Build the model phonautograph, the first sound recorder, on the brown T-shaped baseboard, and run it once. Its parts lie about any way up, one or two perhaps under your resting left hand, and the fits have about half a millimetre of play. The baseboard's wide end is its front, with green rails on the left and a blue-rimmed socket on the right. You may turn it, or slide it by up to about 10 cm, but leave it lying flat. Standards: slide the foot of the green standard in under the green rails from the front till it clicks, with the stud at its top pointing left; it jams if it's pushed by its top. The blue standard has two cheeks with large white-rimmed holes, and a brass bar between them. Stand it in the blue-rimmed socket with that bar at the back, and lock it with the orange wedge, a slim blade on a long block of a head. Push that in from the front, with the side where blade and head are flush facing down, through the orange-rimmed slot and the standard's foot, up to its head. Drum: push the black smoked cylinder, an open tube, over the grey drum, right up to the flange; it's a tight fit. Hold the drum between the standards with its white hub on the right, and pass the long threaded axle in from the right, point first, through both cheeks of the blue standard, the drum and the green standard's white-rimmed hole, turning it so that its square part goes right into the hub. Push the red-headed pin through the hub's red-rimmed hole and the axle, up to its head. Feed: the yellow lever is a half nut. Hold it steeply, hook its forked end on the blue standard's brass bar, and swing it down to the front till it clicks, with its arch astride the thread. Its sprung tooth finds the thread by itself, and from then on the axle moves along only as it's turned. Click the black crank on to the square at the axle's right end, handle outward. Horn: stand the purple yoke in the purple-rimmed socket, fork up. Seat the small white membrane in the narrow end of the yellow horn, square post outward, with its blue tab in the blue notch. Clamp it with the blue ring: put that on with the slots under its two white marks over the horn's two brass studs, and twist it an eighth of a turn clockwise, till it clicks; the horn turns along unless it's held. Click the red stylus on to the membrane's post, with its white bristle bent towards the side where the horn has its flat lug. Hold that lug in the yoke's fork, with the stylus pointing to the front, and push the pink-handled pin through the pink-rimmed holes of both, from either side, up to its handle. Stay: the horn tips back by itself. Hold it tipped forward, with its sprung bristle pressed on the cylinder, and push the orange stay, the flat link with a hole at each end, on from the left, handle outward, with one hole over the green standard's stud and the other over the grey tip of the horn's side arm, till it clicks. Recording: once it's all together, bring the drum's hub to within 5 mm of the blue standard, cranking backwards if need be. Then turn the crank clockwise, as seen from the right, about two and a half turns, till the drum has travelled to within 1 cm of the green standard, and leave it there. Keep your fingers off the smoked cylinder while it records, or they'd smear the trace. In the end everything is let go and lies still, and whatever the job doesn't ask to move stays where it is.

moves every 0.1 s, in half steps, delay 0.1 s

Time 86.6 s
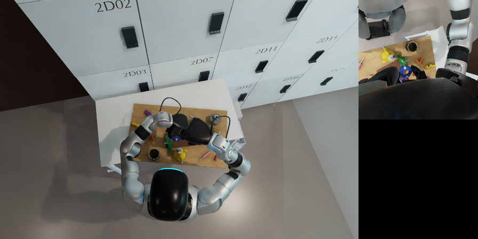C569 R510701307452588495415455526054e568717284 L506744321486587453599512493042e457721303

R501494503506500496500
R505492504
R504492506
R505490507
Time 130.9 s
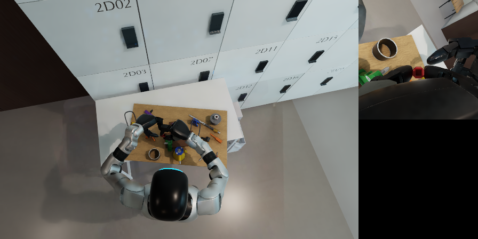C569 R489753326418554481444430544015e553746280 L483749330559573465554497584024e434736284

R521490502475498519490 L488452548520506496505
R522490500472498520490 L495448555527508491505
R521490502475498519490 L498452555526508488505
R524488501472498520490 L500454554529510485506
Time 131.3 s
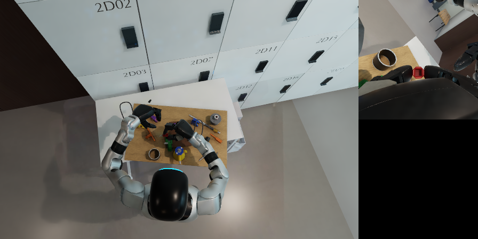C569 R492751326413541473451431554015e553746279 L481741339559575471557486581024e436732289

R529486501469498523490 L507454555535512484506
R530486499464498527490 L514454554540514482506
R530484502464498529490 L517460548541514480506
R530484502464498529490 L521468539541514480506
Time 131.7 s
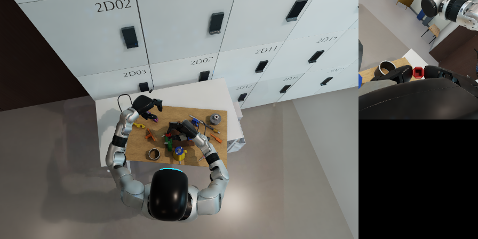C569 R496750326409523466459436566015e554747278 L483734348565574481561464571025e440730293

R530484502464498529490 L525474530541516480506
R531486500464498529490 L531480519539518479506
R531486500464498529490 L535484510537520478506
R531484500462496528490 L539490497536522476507
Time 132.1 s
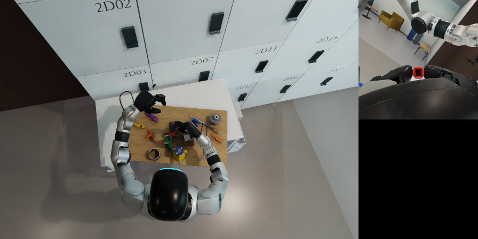C569 R501748326407500462468446578015e554748276 L488731353573568491561442554025e445729296

R530482499464496529490 L544494488535524475506
R530484499464496529490 L544500473531526473506
R528484498464496529490 L544504464527528471506
R529484496464494529490 L544508450524530469505
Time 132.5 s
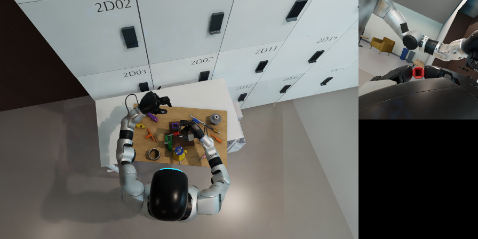C569 R506745326410476464476460588015e555749273 L495730351582557494556424533026e450731298

R527484495464494529490 L542514445519530469505
R529484496464494529490 L535512437516530468505
R526484497464494527490 L532514435510530469505
R519488498475496519490 L521510452506522478505
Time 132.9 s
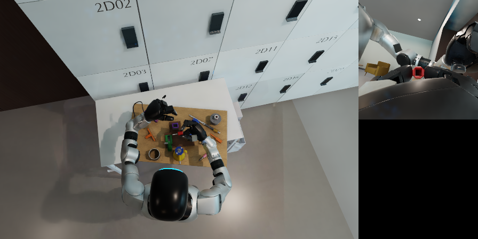C569 R510743326417454470479476595015e557750271 L502733341590541485543411516027e454733298

R515488496480496517490 L516508459503518481505
R515490496481498515490 L512510461502514483505
R515492496482498514490 L513510460502514483505
R512492497485498513490 L513504464503514484505
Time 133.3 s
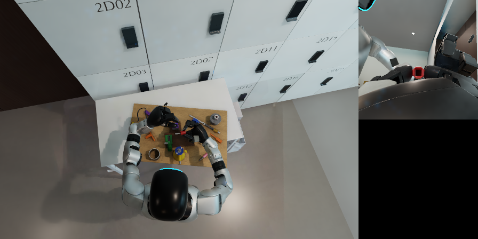C569 R513742325422442475479486597015e558750269 L505735334592530476533406511027e455737297

R510494498489498508490 L509498478503510490505
R510496498489498508490 L509500482504508493505
R510494498489498508490 L509502487503504495505
R512494499487498509490 L511504483503506495505
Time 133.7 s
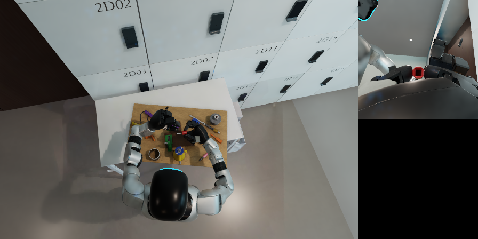C569 R514741325426437479479492597015e559750268 L506736330593525472528404508027e456738296

R512494499487498509490 L511502483503504495505
R512496499487498509490 L510502485504504495505
R511496496488500510490 L510500485505504494505
R508496497492500507490 L509498491504504497505
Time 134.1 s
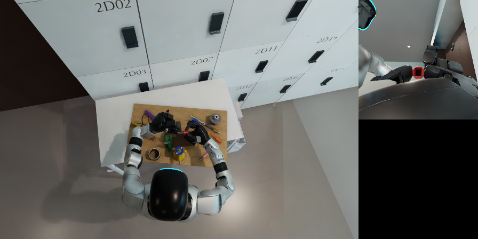C569 R515740325429432483479498598015e560750267 L507737327593523470526404506027e456740295

R505496498 L506498496501502498505
R503498499 L504496497501502498505
L504496497501502498505
L504498497501502498505
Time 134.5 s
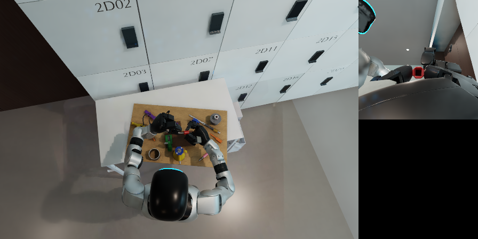C569 R516740325431430484479499598015e560750267 L508737327593523470525403505027e456741294

L503496499501500498505
L503498499500500500505
L503498499500500500505
L500498500498500499505
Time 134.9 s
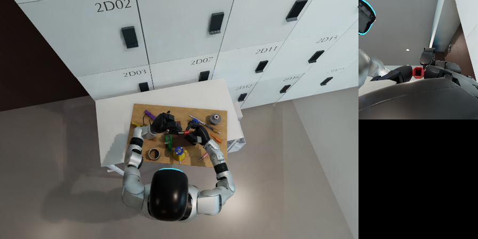C569 R516740325431430485479499598015e560750267 L508737327593522470525403505027e456741294

L500500500500500500505e495494502
L500500500500500500505
L500500500500500500505
L502496501501500498505
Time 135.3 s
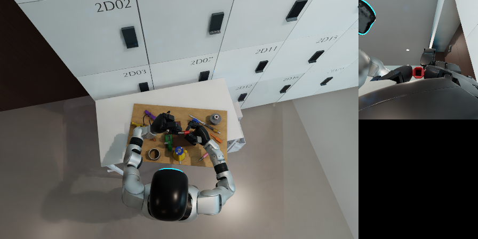C569 R516740325431429485479499598015e560750267 L508738326593523470525403505027e456740295

L499498502501500498505
L499498502500500500505
L500504500499500502505
L501502498499500502505
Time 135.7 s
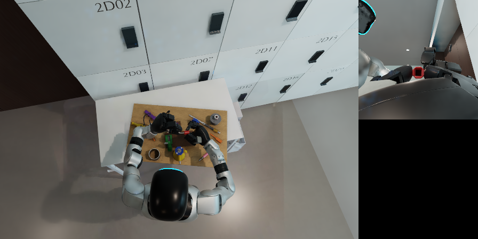C569 R516740325431429485479500598015e560750267 L508737327593522470524403505027e456740295

L498500499500500500505
L500500500500500500505
L499502502500500500505
L500502500500500500505
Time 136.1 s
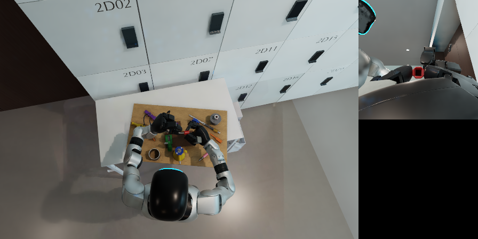C569 R516740325431429485479500598015e560750267 L508737327593522470524403505027e456740295

L501502498499500502505
L501500498500500500505
L499498502501500498505
L499498502501500498505
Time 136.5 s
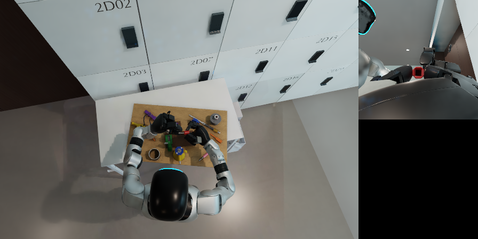C569 R516740325431429485479500598015e560750267 L508737326593522470525403505027e456740294

L500502500499500502505
L501500498500500500505
L500496500501500498505
L499498502501500498505
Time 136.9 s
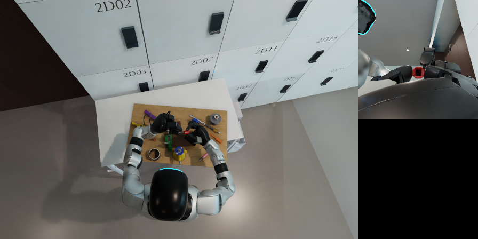C569 R516740325431429485479500598015e560750267 L508737326593522469525403505027e456740295

L500500500500500500505
L500502500500500500505
L500500500500500500505
L500500500500500500505
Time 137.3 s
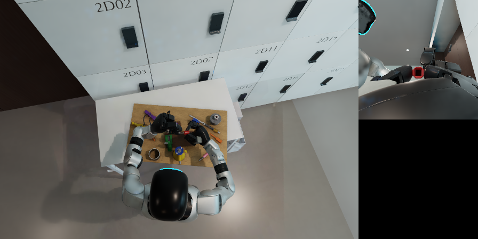C569 R516740325431429485479500598015e560750267 L508737327593522470525403505027e456740295

L500500500499500502505
L500500500499500502505
L499498502501500498505
L499500502501500498505
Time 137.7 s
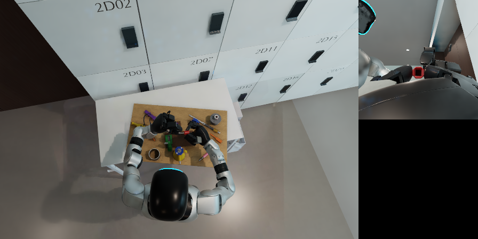C569 R516740325431429485479500598015e560750267 L508737326593522469525403505027e456740295

L500504500499500502505
L501502498499500502505
L501496498501500498505
L499496502501500498505
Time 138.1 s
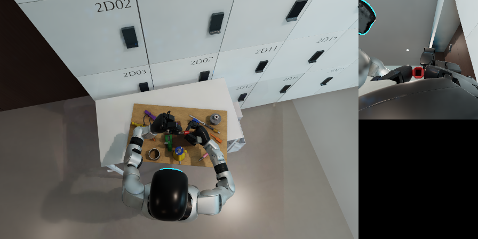C569 R516740325431429485479500598015e560750267 L508737326592522469525403505027e456740295

L510502498503498499505
L519506494506498501505
L524506492508496502505
L516504494506498501505
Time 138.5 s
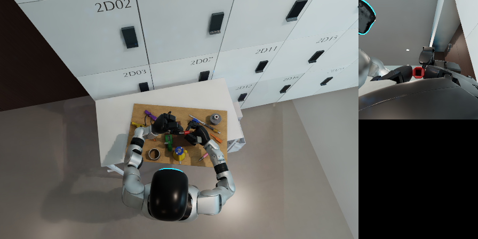C569 R516740325431429485479500598015e560750267 L510737326593522471524403503027e456741294

L513502495504498500505
L514504494504498500505
L517502493504498500505
L517504493506498501505
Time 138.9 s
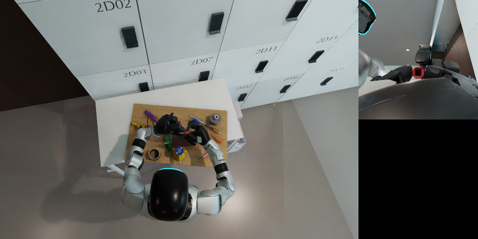C569 R516740325431429485479500598015e560750267 L512738325593523473524403501027e457742293

L516504494506498501505
L511504496504498500505
L504502497502500501505
L501502498500500500505
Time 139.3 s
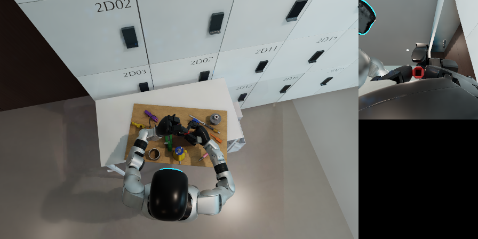C569 R516740325431429485479500598015e560750267 L515738325594524474524403498027e458743293

L501502498500500500505
L501502498500500500505
L501502498500500500505
L501502498500500500505
L501500498500500500505
L501500498500500500505
L500500500500500500505
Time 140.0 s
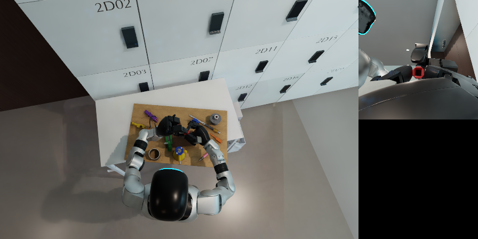C569 R516740325431429485479500598015e560750267 L515738324594524474524403498027e457744292

L500500500500500500472
L500500500500500500472
L500500500500500500481
L500498500498500499488
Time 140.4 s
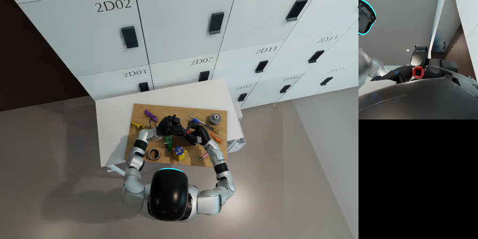C569 R516739325431429484479499598015e560750267 L515739324593524474525403498016e457744292

L500498500498500499488
L500498500498500499488
hold
hold
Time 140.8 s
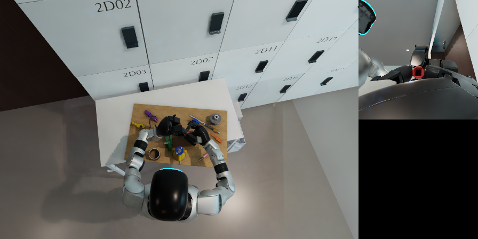C569 R516740325431429484479499598015e560750267 L515739324593524474525403499016e457744292

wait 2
R500500500500500500518
R502500501500500500518
R502500501500500500515
R500500500500500500510
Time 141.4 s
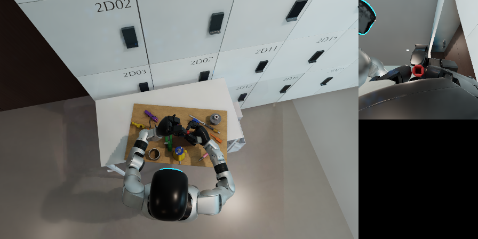C569 R516740325431429485479500598020e560750267 L515738324594523474524403499015e457744292

R500498500500500500508
R500498500500500500507
R500498500500500500506
R500498500500500500505
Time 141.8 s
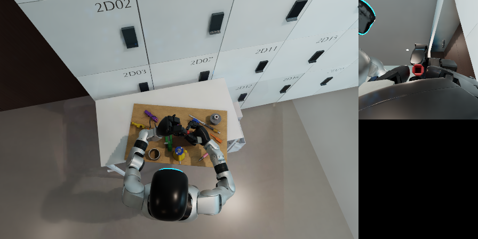C569 R516740325431430485479500598023e560750267 L515738324594523474524403499015e457744292

R500498500500500500505
R500500500500500500505
R500500500500500500505
R500500500500500500505
R516514503500500500505
R530530508500500500505
R547536503500504491505
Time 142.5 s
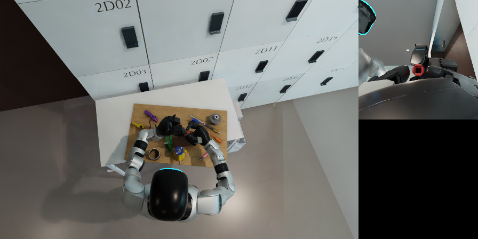C569 R518741325431429485478500598023e561749266 L515738324594524474524403499015e457744292

R553530497501506480505
R561522485499508466505 L512498499502504514490
R562516482497510461505 L524496496503510530490
R561514476496510458505 L529492494504512538490
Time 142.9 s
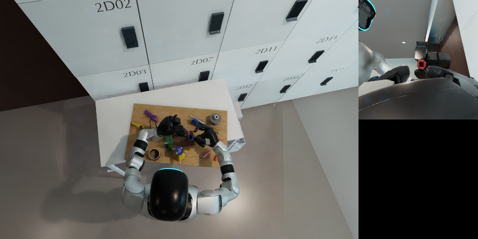C569 R528746324422439489483504598023e565747264 L516739324592530473530405498015e458743293

R562510477499510457505 L529498490503514539490
R564510478498512454505 L524504487500514540490
R566510479498512454505 L520508487500514540490
R566510479499512457505 L513508486499514539490
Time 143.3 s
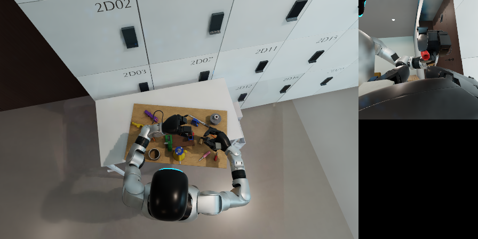C569 R539748320408461496491510599023e573739257 L520739323578552466553416492015e458740295

R567510482499514457505 L510512485499514539490
R569510482500514455505 L504514482498514541490
R571508481500514453505 L501514480498512541490
R571508481500514453505 L496514480498512541490
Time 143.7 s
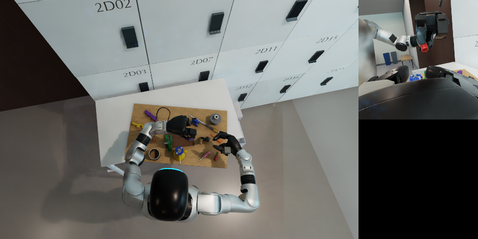C569 R550751315401486503501514599023e578731251 L522742320559571461573433487015e459736298

R571508481500514453505 L493514479498514541490
R573506482500512453505 L487516480498514541490
R573508482500512453505 L483518480496512540490
R577508484500514453505 L478520481496512540490
